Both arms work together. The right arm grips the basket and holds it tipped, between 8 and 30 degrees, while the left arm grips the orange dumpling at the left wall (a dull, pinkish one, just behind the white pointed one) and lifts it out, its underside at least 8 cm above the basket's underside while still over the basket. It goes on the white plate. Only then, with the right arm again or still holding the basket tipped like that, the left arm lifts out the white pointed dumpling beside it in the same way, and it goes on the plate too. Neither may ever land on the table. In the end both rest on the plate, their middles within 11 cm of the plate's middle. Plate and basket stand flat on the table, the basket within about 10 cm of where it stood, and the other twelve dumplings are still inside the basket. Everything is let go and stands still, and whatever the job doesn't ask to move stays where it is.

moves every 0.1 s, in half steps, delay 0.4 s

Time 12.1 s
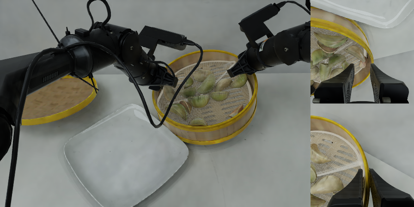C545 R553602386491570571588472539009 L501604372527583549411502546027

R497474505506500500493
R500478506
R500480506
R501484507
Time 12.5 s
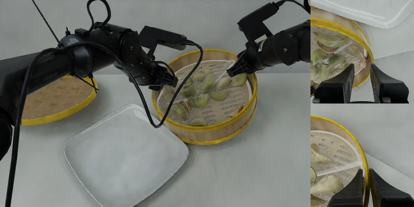C545 R552601386491570571587471540009 L501604372527583549411502546027

R501486507504502505493
R500488506504502505493
R500490506
R498492504
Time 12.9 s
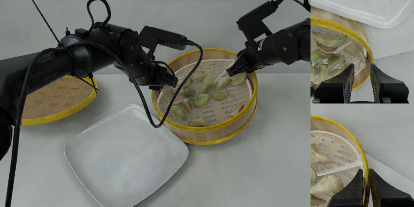C545 R552600386491569571586470540009 L501604372527583549411502546027

R498492504
R497494503
R497494503
R498496501
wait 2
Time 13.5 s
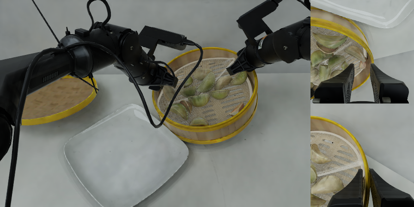C545 R552599386491569572586469540009 L501604372527583549411502546027

hold
hold
hold
hold
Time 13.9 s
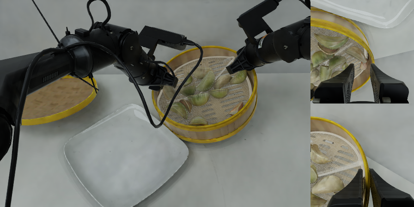C545 R552599386490568573587470540009 L501604372527583549411502546027

L510500518502502509500
L521500537506504516500
L534502555511506525500
L542504561512506529500
L532506546510504523500
L524514535507502520500
L522518531506502516500
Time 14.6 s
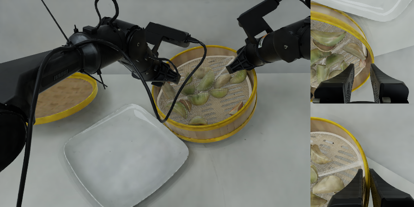C545 R552599386490568573587470540009 L504603378522583551412494548027

L519526526505502512500
L515534514501500507500
L503528510
L496520511
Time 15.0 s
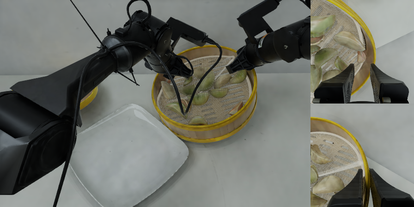C545 R552599386490568573587470540009 L509606386513582555415481549027

L490512513
L487508516
L492514515
L499518511
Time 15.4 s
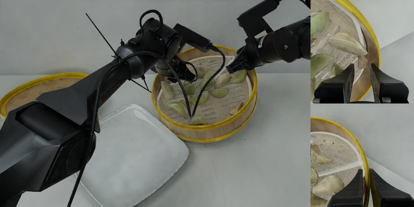C545 R552599386490568573587470540009 L511612388511583555416478549027

L505520509
L506520508
L506518508
L504520507
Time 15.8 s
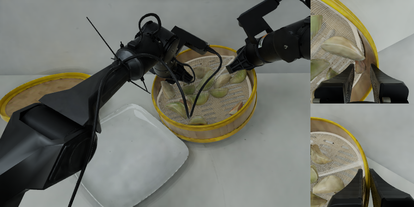C545 R552599386490568573587470539009 L510614390510583555416478549027

L502522506
L502522506
L501520504
L500518503
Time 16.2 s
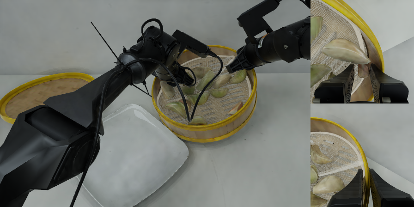C545 R552599386490568573587470539009 L511616391511583555416478550026

L500518503
L500518503500500500495
L500518503500500500495
L500516500498500501492
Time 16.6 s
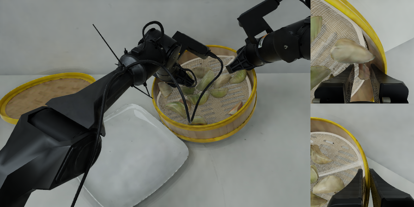C545 R552599386490568573587471539009 L511617391511582556416478549026

L500514497498500501492
L499514496498500501492
L499514496498500501492
L497512497497500503495
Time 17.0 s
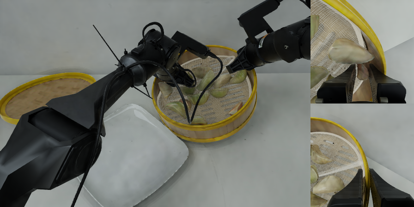C545 R552599386490568573587471539009 L511617392512581557416478549020

L497510497496500501495
L497510497496500501506
L497510497
L497508497
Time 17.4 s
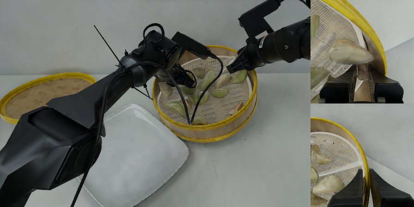C545 R552599386490568573588471539009 L511617392512581557416478549018

L497508497
L496508498
L497508497
L497508497
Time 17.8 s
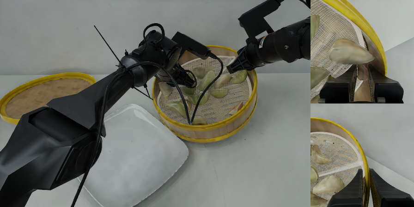C545 R552599386490568573588471539009 L511617392512581557416478549018

L497506497
L496506498
L499506498
L499506498
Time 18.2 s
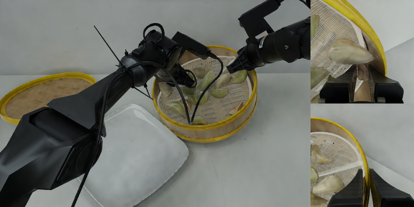C545 R552599386490568573588471539009 L511617392512581557416478549018

L499504498
L499504498
L499504498
L499506498
L499506498
L499504498
L499504498
L499504498
L499504498
L503496500502500499500
L507486502503502497500
L511478501506502495500
L515470503508504494500
L515456503509504492500
L517442504512504492500
L518418503515502490500
L520394504518502487500
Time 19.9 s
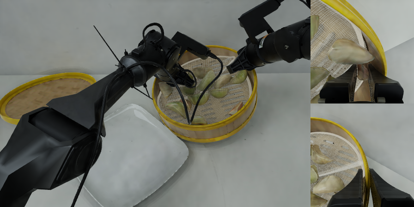C545 R552599386490568573588471539009 L511617392512581557416478550018

L520372499527502482500
R502504499 L522350495537502476500
R502506499 L528356502537504476500
R502506499 L534350505543504476500
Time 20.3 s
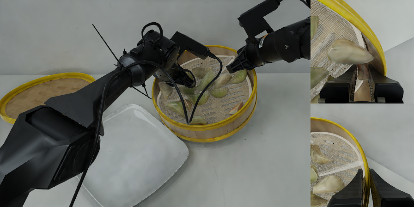C545 R552598387490567573587470540009 L511617392513581557416478550018

R502506499 L531354500545504475500
R502506499 L528370499539504478500
R502506499 L531380505531506481500
R502504499 L528392508525506484500
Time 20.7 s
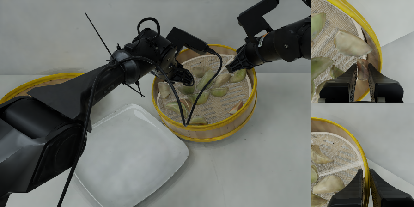C545 R551598387490567573586470540009 L511610389516576562414479547018

R502504499 L525398508522504486500
L525400508522504486500
L525398508521506487500
L522412507519504489500
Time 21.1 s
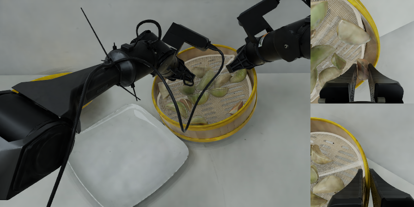C545 R552598387490567573587470540009 L511606388518571568414479546018

L515440505512504492500
L507472502507502496500
L503494500
hold
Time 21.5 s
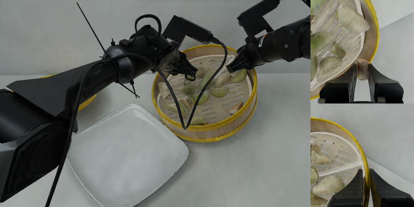C545 R552598386490568573587470540009 L514597389522565572413479545018

L499508498
L497506500
L497506500
L497506500
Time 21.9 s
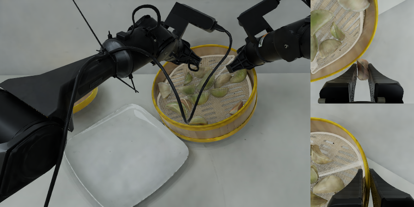C545 R552598386490568573587470540009 L515593390524562574413479546018

L497506500
hold
hold
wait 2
L493506477494500500500
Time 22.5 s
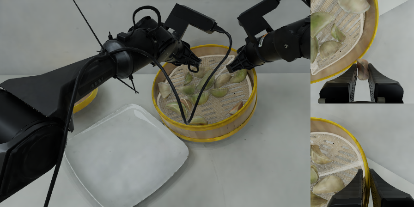C545 R552598386490568573587470540009 L515593389524563574413479546018

L488510452489502499500
L480518433486502499500
L476518426486502496500
L477520427486502496500
L473524428485502495500
L470526428483500496500
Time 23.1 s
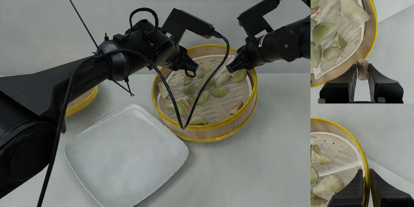C545 R552598386490568573587470540009 L512596384523567571414480547018

L469528429483500496500
L464528431485500497500
L462528430485500497500
L461528433483500499500
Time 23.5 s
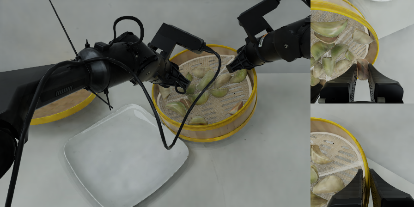C545 R552598386490568573587470539009 L507600371525572565414486549018

L460530434483500499500
L457532434483500499500
L458532436483500499500
L462538437483500499500
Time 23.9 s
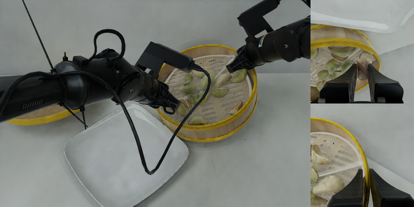C545 R552598386490568573587470539009 L501605359525578558414491550018

L466542442484500500500
L470542449486500499500
L480530464489500499500
L489530481492502499500
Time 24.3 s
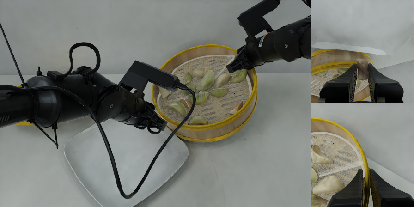C545 R552598386490568573587470539009 L493610347525583550414496550018

L494530490494502500500
L495532494494500500500
L495536494493500501500
L497534497493500501500
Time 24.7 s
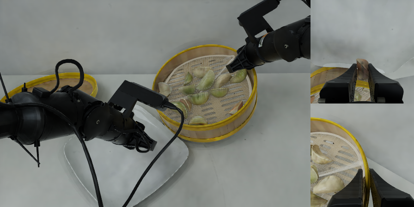C545 R552598386490568573587470539009 L490616340525586544414500551018

L499532498
L500530503
L500528503
L500528503
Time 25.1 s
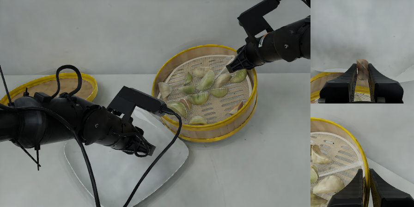C545 R552598386490568573587470539009 L489619340526587542414501551018

L498524501
L497518500
L499514498
L496512498498498501522
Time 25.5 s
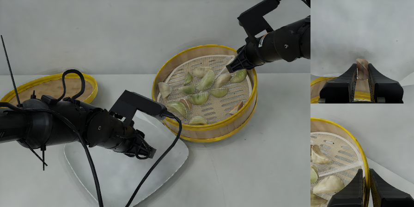C545 R552598386490568573587470539009 L490622340526587542414502551018

L497512497498498501522
L497512497496498501511
L497510497
L497508497
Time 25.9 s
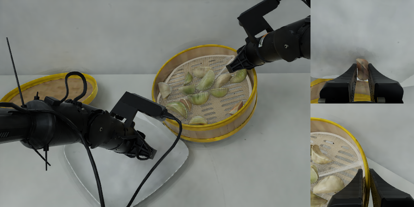C545 R552598386490568573587470539009 L490623340527587542414502551027

L499504498
hold
hold
hold
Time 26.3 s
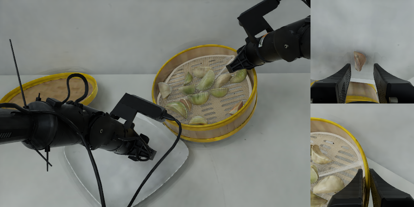C545 R552598386490568573587470539009 L490624340526587542414502550038

hold
L502476499
L502454496
L519434513501488489500
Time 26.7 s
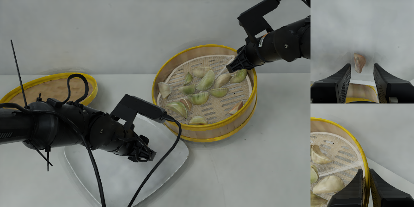C545 R552598386490568573587470539009 L490625340526588541414502550038

L536422530499476480500
L554424541496470474500
L563430540495468473500
L571440537492468472500
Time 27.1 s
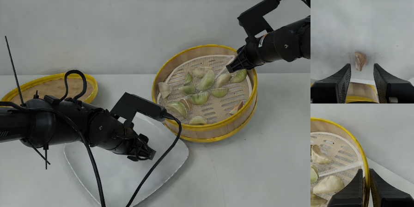C545 R552598386490568573587470539009 L490621340526588540413503549038

L574446534489468472500
L556464526493476480500
L537480516495484488500
L522494510498490494500
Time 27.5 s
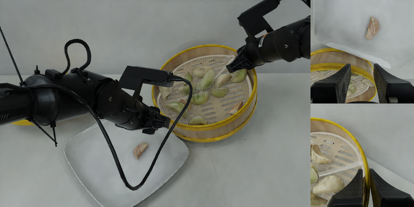C545 R552598386490568573587470539009 L499608348531585543407518532038

L518496508498494494500
L519496510499494496500
L519494510500494494500
L516494507500494494500
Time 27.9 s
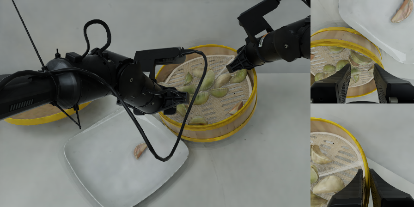C545 R552598386490568573587470539009 L506604352534583544406528520038

L513494502
L510494502
L508492501
L506494500
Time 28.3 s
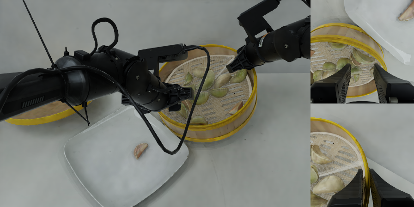C545 R552598386490568573587470539009 L508604354535583544406531516038

L506494500
L506494500
L506494500
L504494502
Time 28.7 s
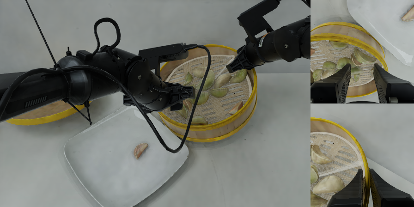C545 R552598386490568573587470539009 L509604354535583544406531515038

L501496502
hold
hold
L498500528497490505500
L494502555495480512500
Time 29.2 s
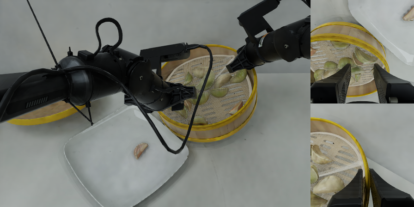C545 R552598386490568573587470539009 L509604354535583544406531515038

L488506576489470518500
L481514579487466522500
L478516564487472519500
L478522561487472519500
L479524565487470519500
L482536550489476515500
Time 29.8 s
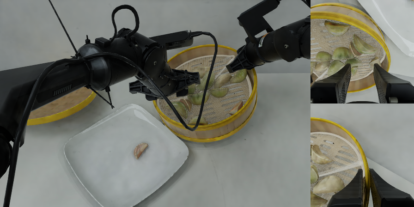C545 R552598386490568573587470539009 L510603366524585546403525503038

L482548526491486511500
L481548511492494506500
L478540508495496504500
L482530507
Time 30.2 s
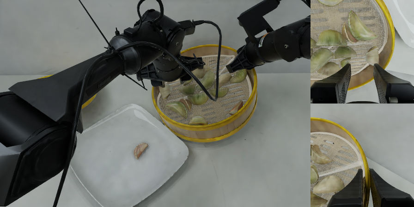C545 R552598386490568573587470539009 L510606377510589545402517488038

L488528508
L494528505
L498530504
L497530503
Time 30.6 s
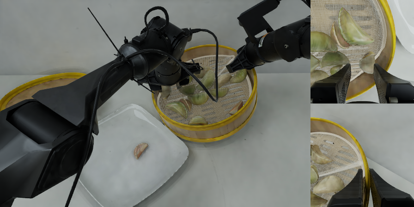C545 R552598386490568573587470539009 L508613379507590543402514486038

L497528503
L497522503
L497524503
L500528503
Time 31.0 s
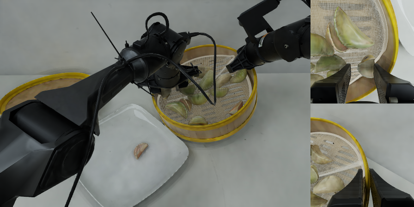C545 R552598386490568573587470539009 L508616379506590543402514485038

L500530503
L498528501498500501495
L500522500497500500495
L502518499497500500492
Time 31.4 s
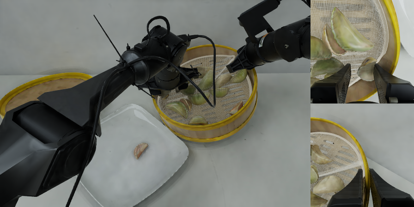C545 R552598386490568573587470539009 L508617380506590543402514485038

L500516497497500500492
L500512497497500500492
L499512496497500500492
L497512497497500500495
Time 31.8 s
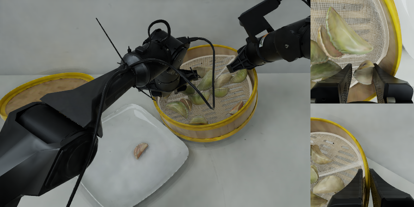C545 R552598386490568573587470539009 L508619381506590544402513485032

L497510497497500500495
L497510497497500500506
L497510497
L499508496
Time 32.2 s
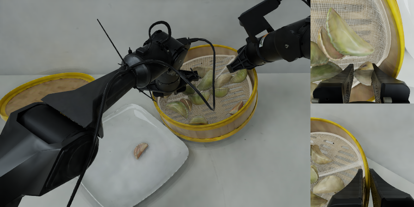C545 R552598386490568573587470539009 L508619381506590544402514485029

L499508496
L499508496
L499508496
L497508497
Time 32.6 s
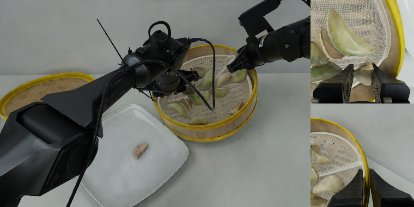C545 R552598386490568573587470539009 L508619381506590544402514485029

L497506497
L497506497
L499506498
L499506498
L499506498
L499506498
L499506498
L499504498
L499504498
L499504498
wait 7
L503480500504500499500
L504456502506500495500
L506432500509500492500
L507406502513502491500
L510374505520502486500
L512344511527502482500
L513358515527502485500
